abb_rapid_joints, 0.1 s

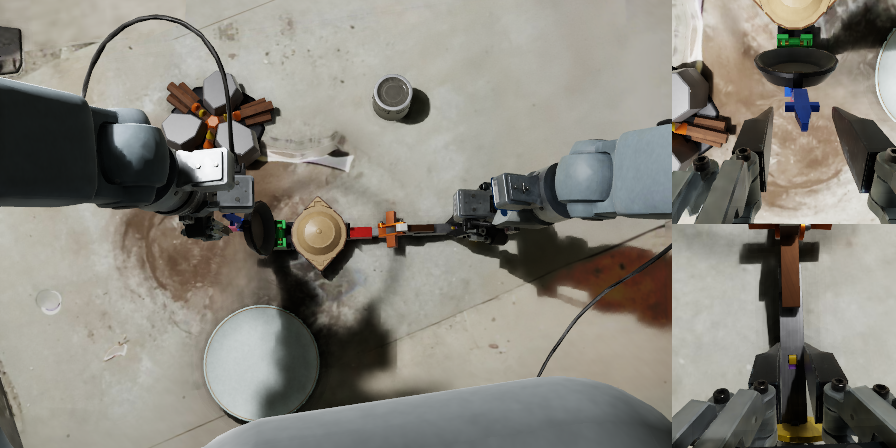R joints 1 50 -109 73 48 10 -12, 331 -192 18, 4 48 -88, 100 -10 0, 15. L joints -37 -67 128 -100 -66 10 10, 360 133 170, -2 -23 -97, -100 9 0, 38. Camera 117 19 1204, 20 -3 -98, -14 -99 0
T_ROB_R: MoveAbsJ [0.5,49.9,-108.6,72.8,48.4,10.3,-12.4], vmax, fine, tool0;
T_ROB_R: g_MoveTo 15.0;
T_ROB_L: MoveAbsJ [-37.5,-66.8,128.3,-99.5,-65.9,10.2,10.3], vmax, fine, tool0;
T_ROB_L: g_MoveTo 38.3;

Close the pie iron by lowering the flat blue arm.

T_ROB_R: g_MoveTo 7.7;
T_ROB_L: MoveAbsJ [-36.4,-67.2,128.0,-98.7,-65.9,10.0,9.9], vmax, fine, tool0;
T_ROB_L: g_MoveTo 37.6;
